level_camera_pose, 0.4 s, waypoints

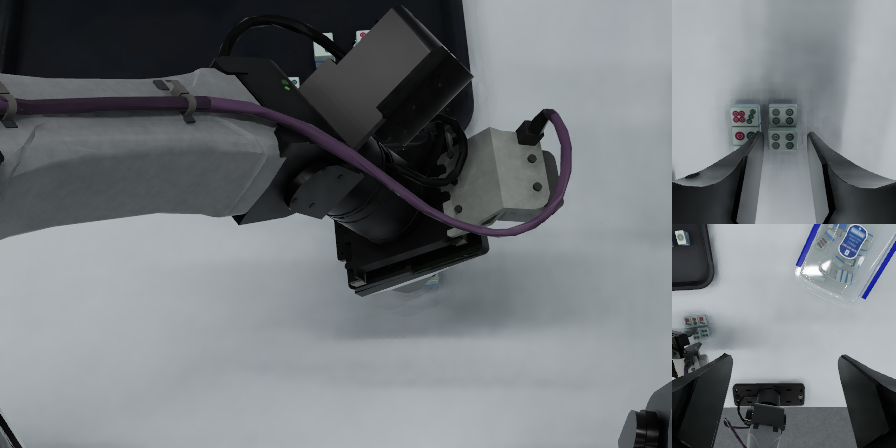R 274 404 386, 0 87 49, 100 0 -1, 87. L 65 682 299, 56 83 5, 8 0 -100, 34. Camera 717, 1 90 43, 100 -1 0
R568601346500587549600500499087 L516671325556583505508500400034

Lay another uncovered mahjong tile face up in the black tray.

L516671325556583505508500400013
